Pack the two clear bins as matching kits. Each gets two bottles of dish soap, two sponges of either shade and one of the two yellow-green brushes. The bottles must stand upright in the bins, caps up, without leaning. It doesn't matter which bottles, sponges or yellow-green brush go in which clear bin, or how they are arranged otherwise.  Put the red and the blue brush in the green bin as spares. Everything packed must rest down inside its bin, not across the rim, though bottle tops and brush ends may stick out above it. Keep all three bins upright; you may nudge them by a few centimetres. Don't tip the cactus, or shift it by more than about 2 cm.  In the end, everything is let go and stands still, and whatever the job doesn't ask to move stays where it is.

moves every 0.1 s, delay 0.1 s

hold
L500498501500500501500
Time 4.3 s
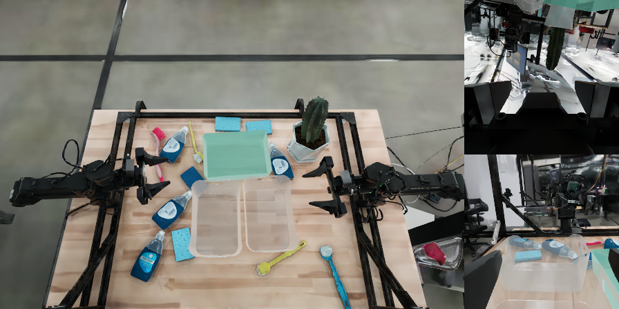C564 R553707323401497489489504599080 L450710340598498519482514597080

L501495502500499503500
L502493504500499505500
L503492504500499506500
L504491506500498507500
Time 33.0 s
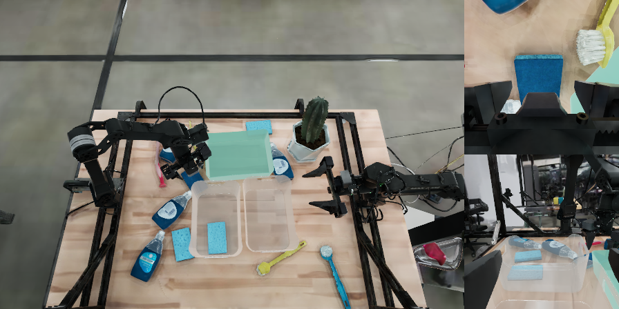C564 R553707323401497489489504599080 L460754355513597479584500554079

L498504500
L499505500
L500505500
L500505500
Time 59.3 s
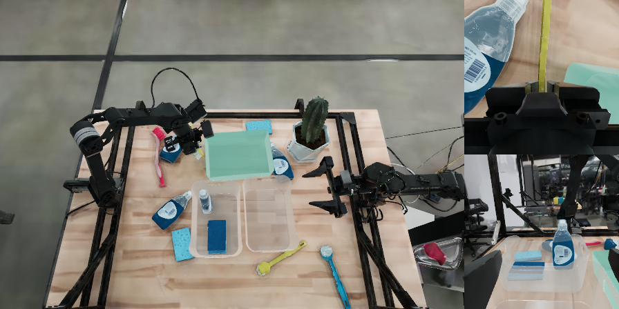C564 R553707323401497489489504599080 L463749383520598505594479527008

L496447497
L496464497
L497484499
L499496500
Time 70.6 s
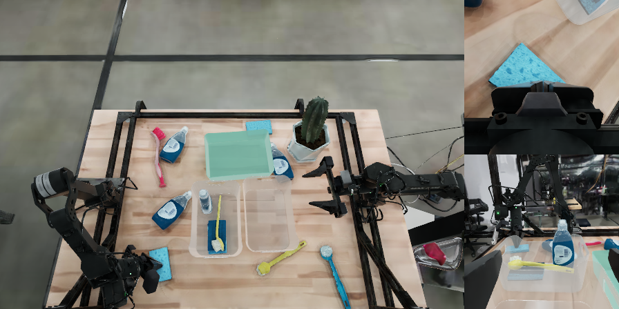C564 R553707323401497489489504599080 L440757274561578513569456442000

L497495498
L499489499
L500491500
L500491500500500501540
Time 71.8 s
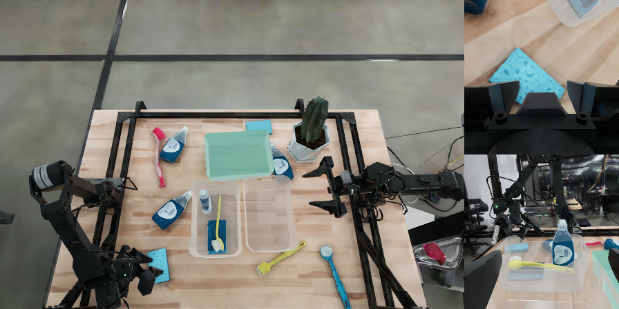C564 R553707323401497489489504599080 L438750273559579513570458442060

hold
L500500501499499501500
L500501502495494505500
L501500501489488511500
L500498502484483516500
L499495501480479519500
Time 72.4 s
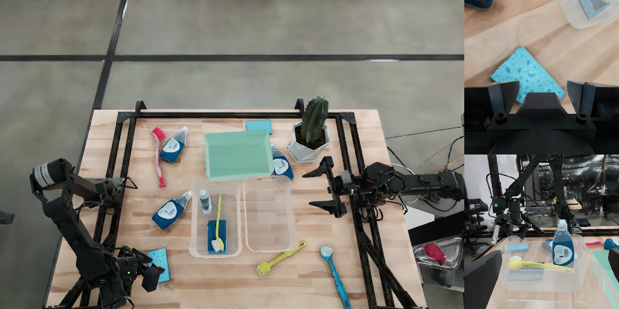C564 R553707323401497489489504599080 L439751274550586511579460454060

L498491500478477520500
L497486498477475521500
L497482498478475521500
L498479497479477519500
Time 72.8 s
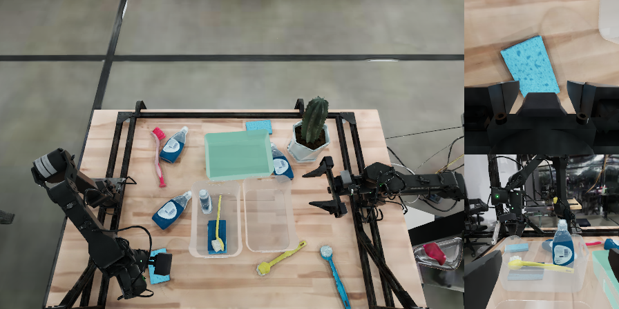C564 R553707323401497489489504599080 L438747274523597496597477494060

L499479497482481516500
L498482497486486512500
L499488498491491508500
L499495499496496504500
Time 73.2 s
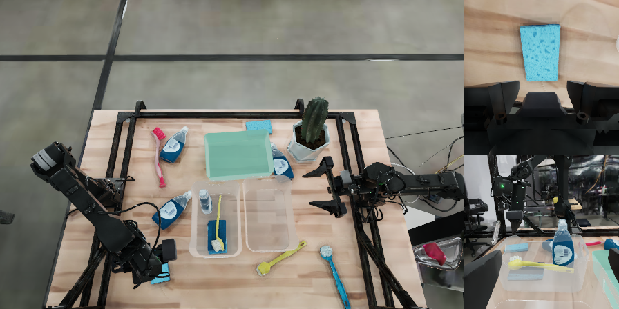C564 R553707323401497489489504599080 L437739273507597478598498522060

hold
hold
hold
hold
L501505500500500500520
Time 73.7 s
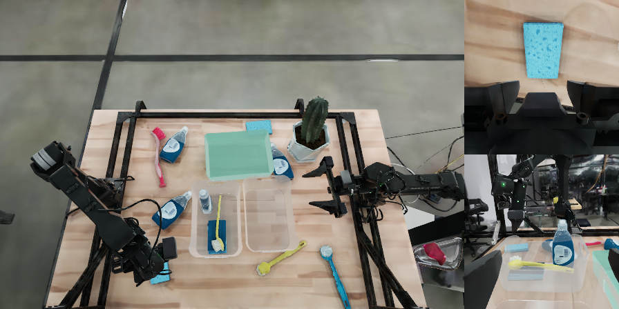C564 R553707323401497489489504599080 L437739273505597476597501524060

L501512499500500500520
L501515498500500500512
L501515499
L501515499
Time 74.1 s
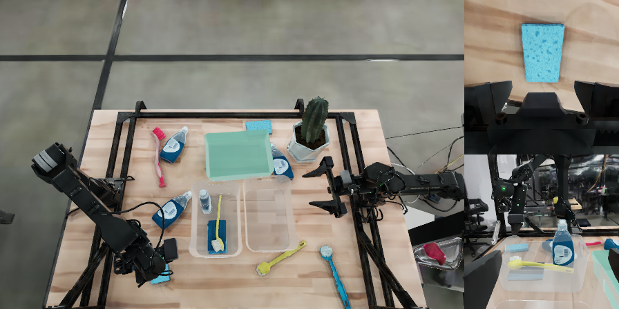C564 R553707323401497489489504599080 L437743272505597476597501524079

L501512499
L501512500
L500513500
L500516501
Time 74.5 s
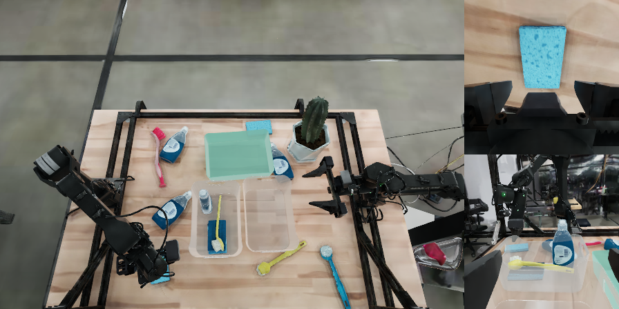C564 R553707323401497489489504599080 L438748272505597476597501524079

L500516500
L500514500
L500509500
L499508501
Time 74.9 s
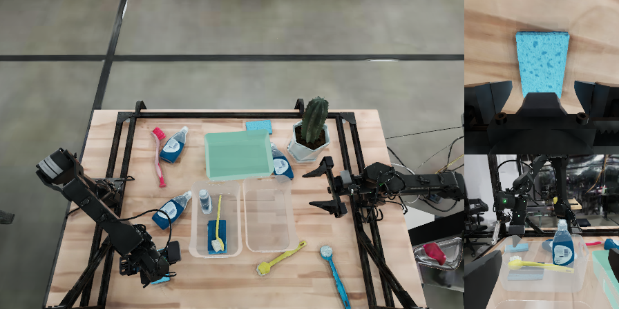C564 R553707323401497489489504599080 L438753272505597476597501524079

L499510502
L499511501
L500508500
L500507501
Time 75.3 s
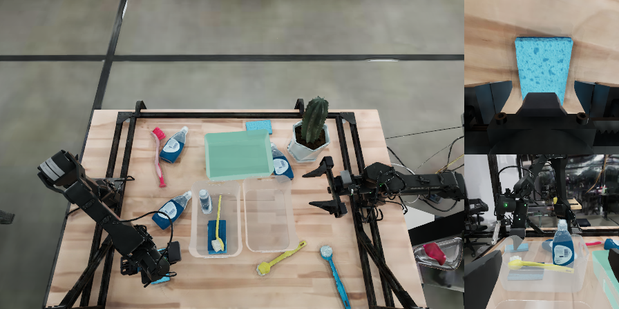C564 R553707323401497489489504599080 L437757272505597476597501524079

L499507501
L499505501
L500502500
L500502500
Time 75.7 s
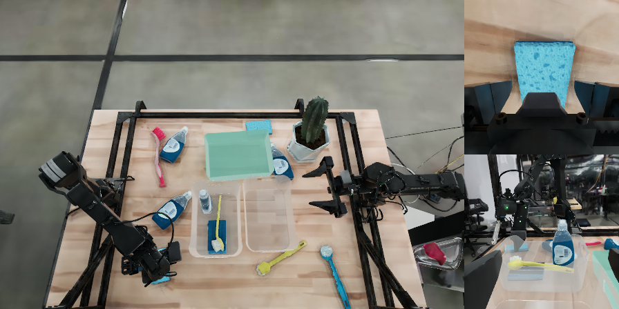C564 R553707323401497489489504599080 L437759273505597476597501524079

L500501500500500500460
L500501501500500500460
L500500500500500500460
L500500500501500500460
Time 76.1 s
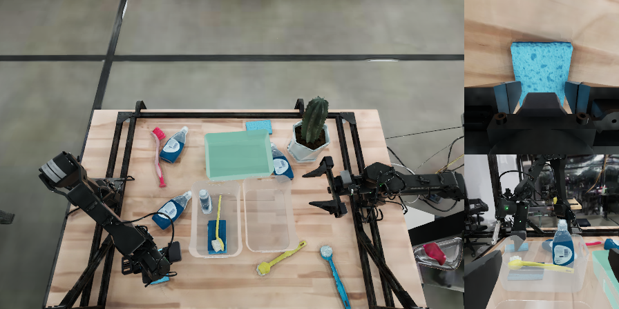C564 R553707323401497489489504599080 L437759273505597476597501524052

L500500500500500500460
L500500500500500500460
hold
hold
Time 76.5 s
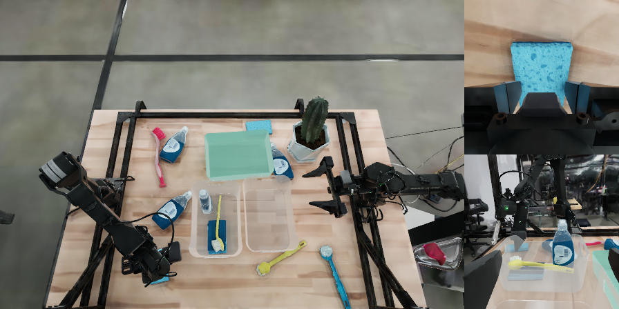C564 R553707323401497489489504599080 L437759273505597476597501524052

L501494500
L500488500
L500485500
L500485501
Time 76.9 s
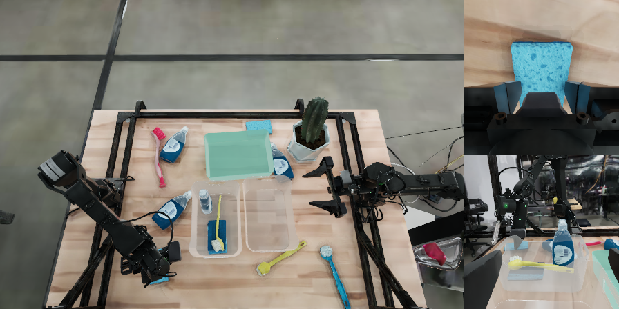C564 R553707323401497489489504599080 L437757273505597476597501524052

L500490500
L499497500
hold
hold
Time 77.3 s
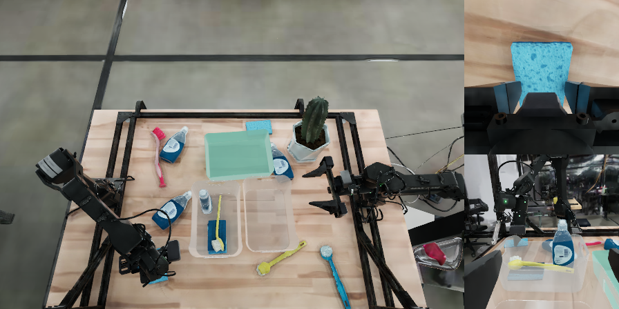C564 R553707323401497489489504599080 L437753273505597477597501524052

hold
L507492502500496499490
L522471507499488498490
L537446515497479497490
L541432525497473496490
L533435529497475496490
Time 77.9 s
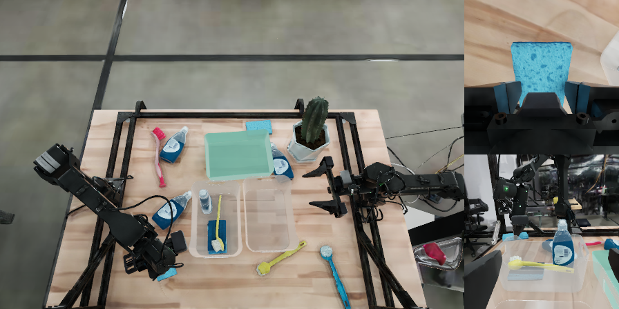C564 R553707323401497489489504599080 L445743275511596476593499538052

L519454523498482497490
L507480511499492499490
L501496502
hold
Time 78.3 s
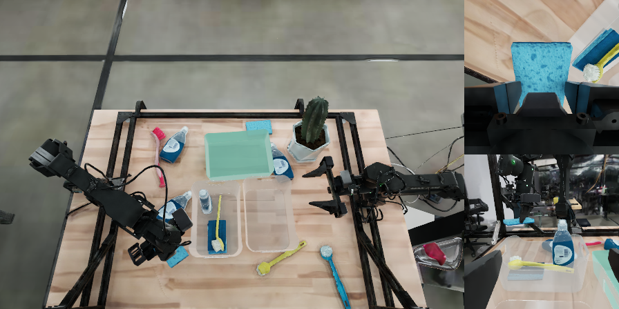C564 R553707323401497489489504599080 L454724284521595478580496560052

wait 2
L506499500500498500490
L522497501499492499490
L543494505498484497490
L563493510497477496490
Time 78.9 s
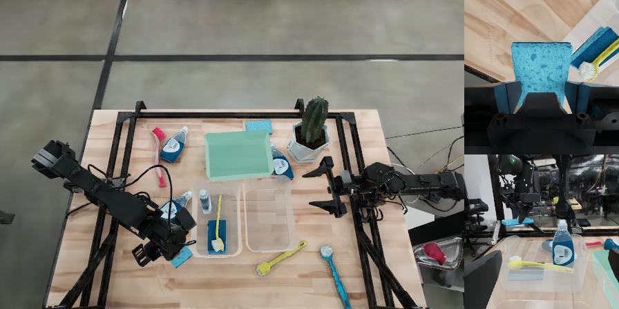C564 R553707323401497489489504599080 L459724284523595478575497566052

L578494518496472495490
L586498527496469495490
L589501536495467494490
L585505545495468494490
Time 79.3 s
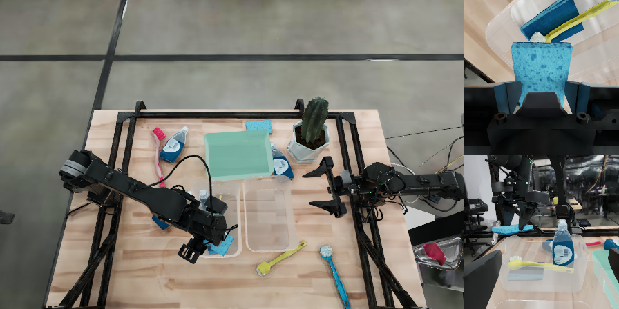C564 R553707323401497489489504599080 L486722290535593484549496587052

L576508549495470494490
L563509548496474494490
L546509540497480495490
L527507526498488497490
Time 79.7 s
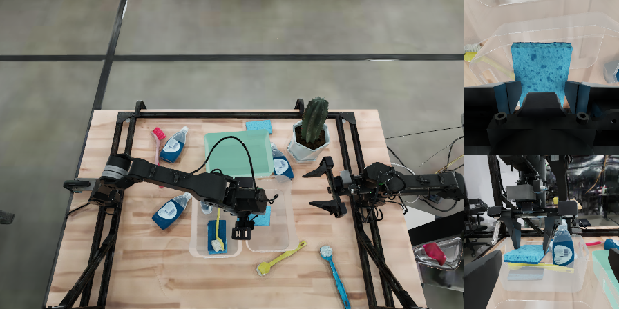C564 R553707323401497489489504599080 L518726311547588498506500600052

L511502511499495499490
L502501502
hold
hold
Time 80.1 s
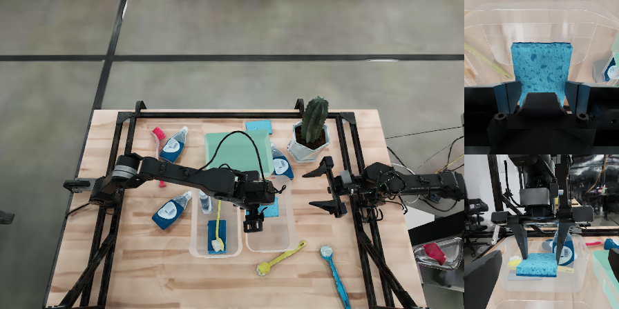C564 R553707323401497489489504599080 L523728315548588500499501600052

hold
L503509501
L511528503
L518550505
L519564508
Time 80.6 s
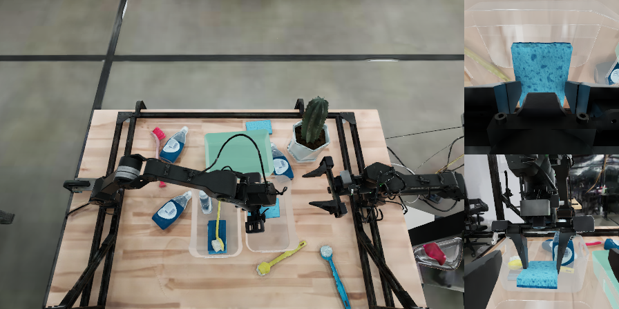C564 R553707323401497489489504599080 L526735316548588500498501600052

L515561509
L509542506
L503518502
L501502500
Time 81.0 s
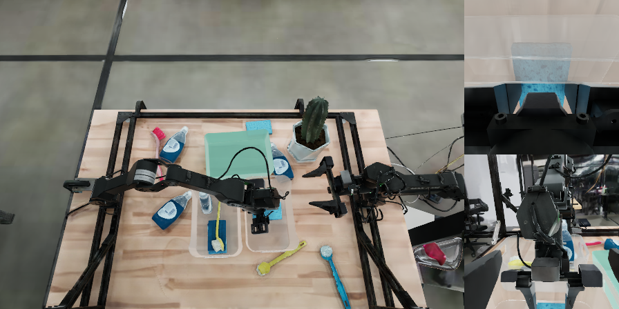C564 R553707323401497489489504599080 L530755319548588501498500600052

hold
hold
hold
L500500501500500500521
L500500501500500500521
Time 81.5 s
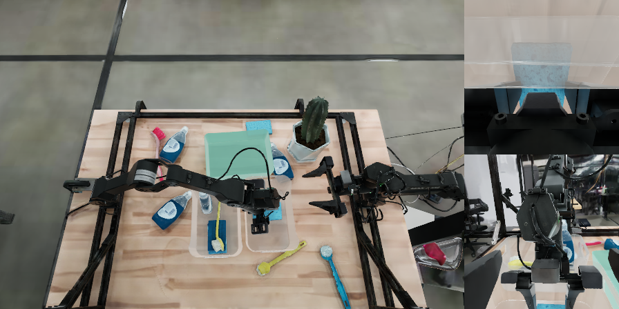C564 R553707323401497489489504599080 L530755319548588501498500600052

L500501500501500500518
hold
hold
hold
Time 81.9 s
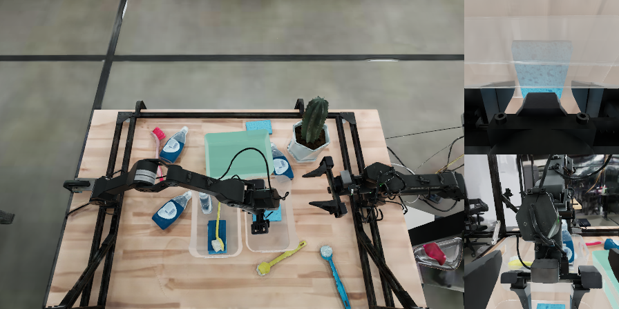C564 R553707323401497489489504599080 L530755319548588501498500600071

hold
L502492500
L505470500500500499500
L507442500499500497500
L503423499499500496500
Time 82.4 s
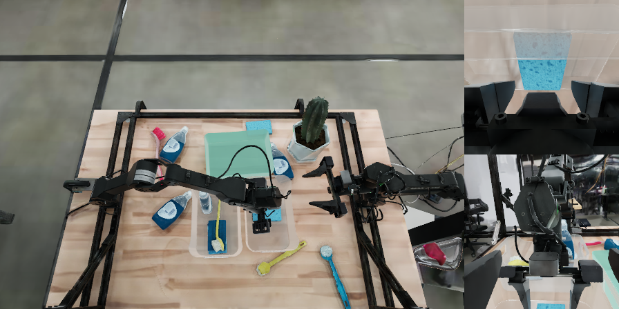C564 R553707323401497489489504599080 L532748319549587501498500600071

L497419499500500496500
L492430500
L492455500500500498500
L495480501
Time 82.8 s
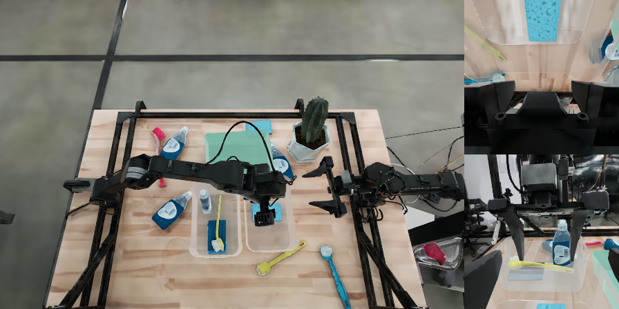C564 R553707323401497489489504599080 L531719318553585500498501600071

L499497500
hold
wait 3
L499502507500498501500
L494509525499494505500
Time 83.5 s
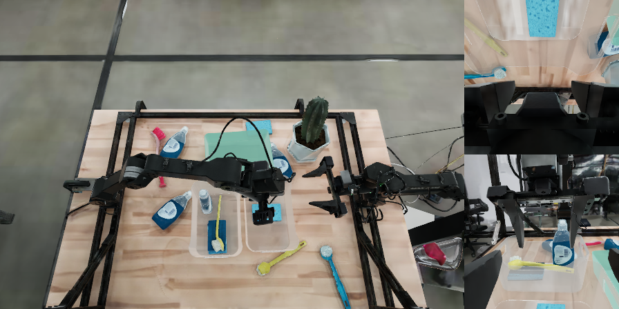C564 R553707323401497489489504599080 L531716319553585500498501600071

L485516551498488509500
L474523573496483513500
L461528588494478516500
L447529594492474518500
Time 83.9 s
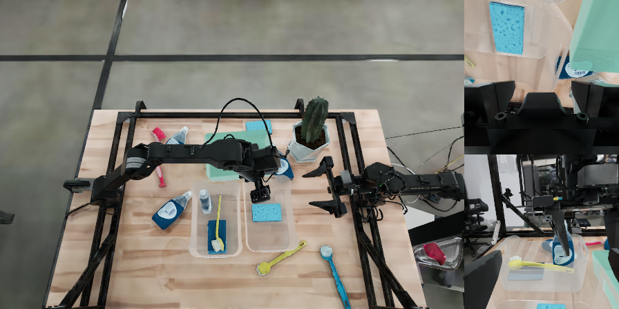C564 R553707323401497489489504599080 L523723341540591506480502598071

L433530593490471519500
L422527588488469519500
L416524576487469518500
L413520563486470517500
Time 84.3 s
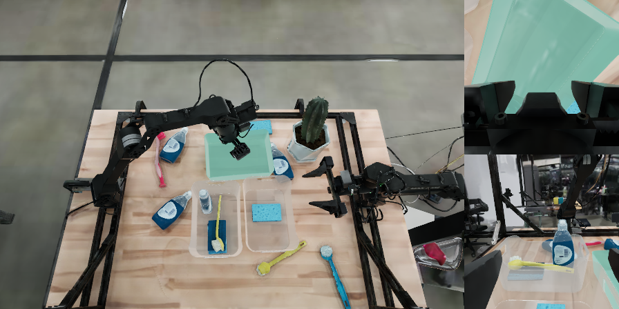C564 R553707323401497489489504599080 L495734377513599503441505581071

L415516548486472515500
L423512533486474513500
L436508522488478510500
L452505512491484507500
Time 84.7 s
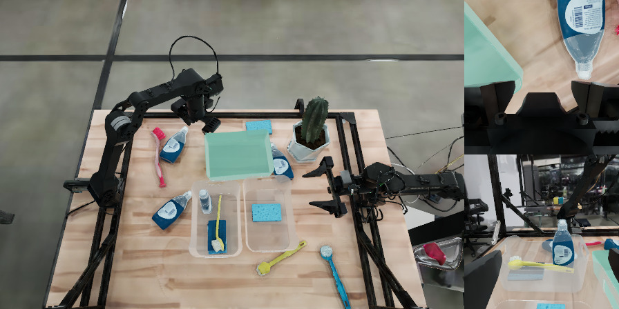C564 R553707323401497489489504599080 L462739394495599486415503552071

L472502506495491504500
L489500502498496501500
L498499500
hold
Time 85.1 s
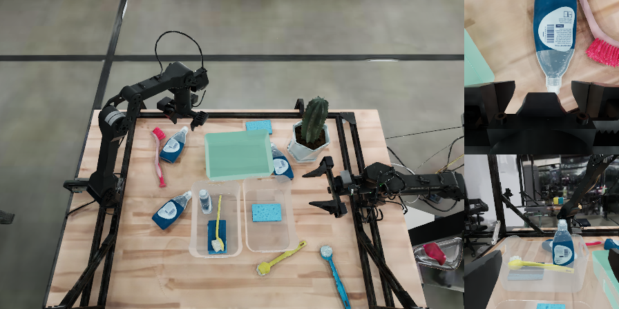C564 R553707323401497489489504599080 L452740397493597479409502541071

hold
hold
L499506501500500500485
L499511503499500501485
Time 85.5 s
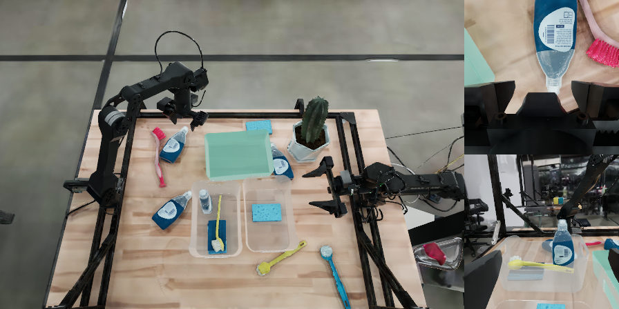C564 R553707323401497489489504599080 L452740397493597479409502541068

L497514504499500501490
L497515504
L498515504499500501500
L499511503
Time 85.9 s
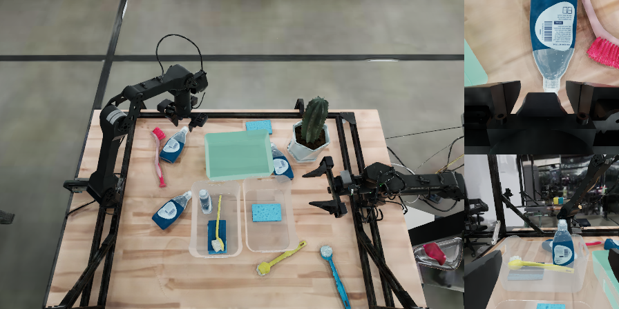C564 R553707323401497489489504599080 L452745398492597478409502541057

L498510502
L497510503
L497512502
L498511502
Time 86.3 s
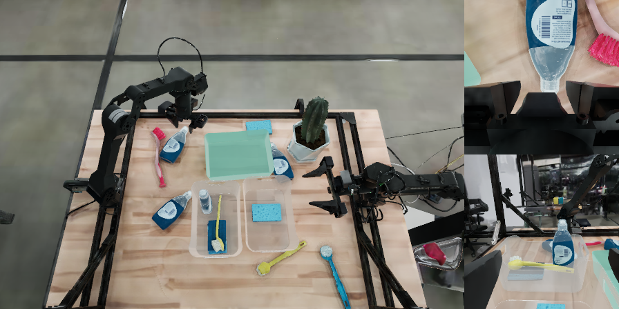C564 R553707323401497489489504599080 L451749399492597476409502541057

L498510502499500501500
L498509502
L499507502
L498506502
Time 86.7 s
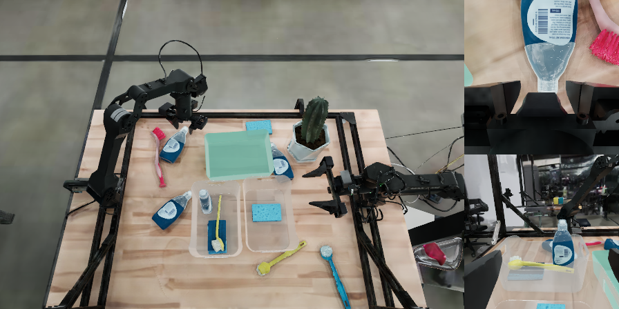C564 R553707323401497489489504599080 L450753400491597476409502540056

L500504501
L499504500
L499505500
L499506501
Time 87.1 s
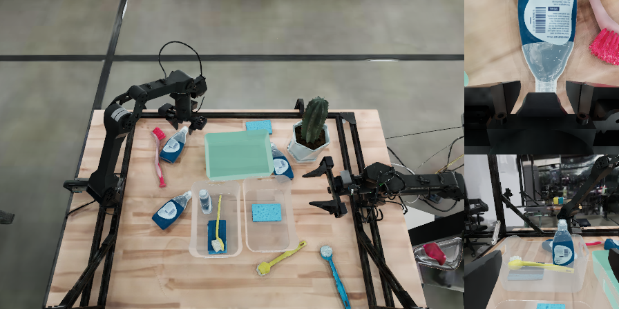C564 R553707323401497489489504599080 L450755400491597476409502540056

L498506501499500501500
L498506500
L498505501
L498505501
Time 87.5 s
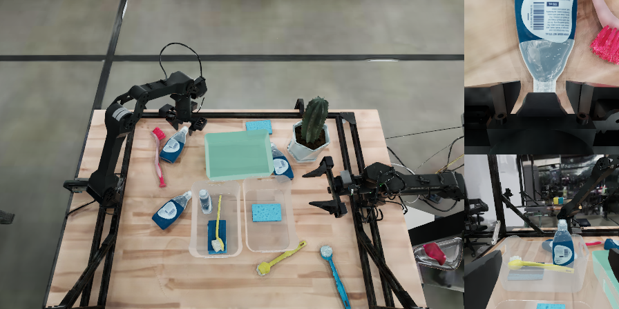C564 R553707323401497489489504599080 L449757400491596475408502540056

L498505501
L498505500
L499505501
L499504501
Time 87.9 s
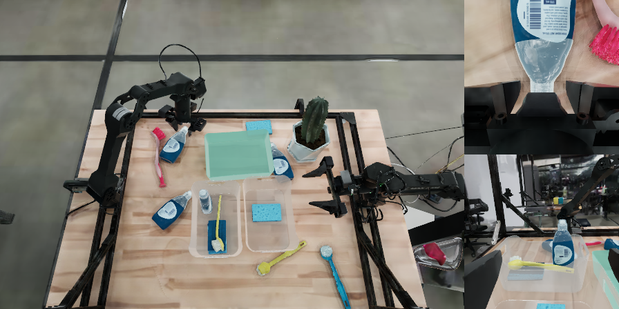C564 R553707323401497489489504599080 L449758400491596475408502540056

L499503500499501501460
L499502500499500501460
L500501500500500500460
L500502499500500500475
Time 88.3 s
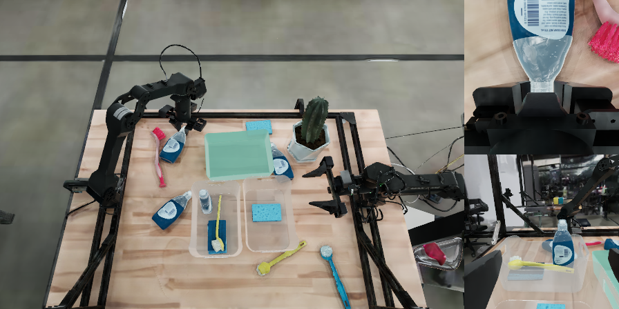C564 R553707323401497489489504599080 L448759401490596475409501541026

L500502499500500500475
L500501499500500501475
hold
hold
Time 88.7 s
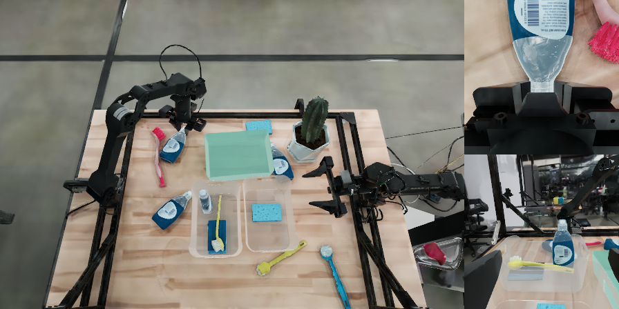C564 R553707323401497489489504599080 L448759401490596475409501541026

hold
hold
L500498500501501499490
L502491503505501498490
L504481505511502496490
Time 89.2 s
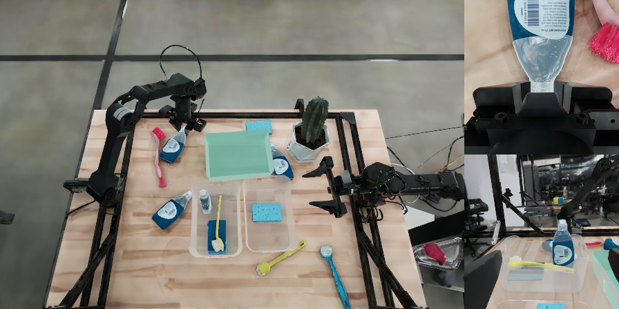C564 R553707323401497489489504599080 L448759401490597476409501541026

L507469509517502494490
L508459511522503492490
L507452509525502491490
L505447507527502489490
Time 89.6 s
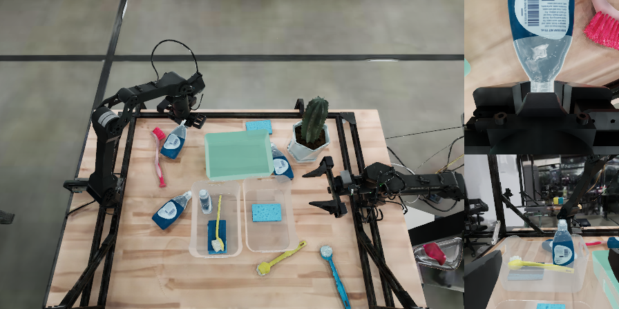C564 R553707323401497489489504599080 L451747404498600500410498544026

L503444505527501488490
L501442502527500487490
L498442499526499486490
L496446496524498486490
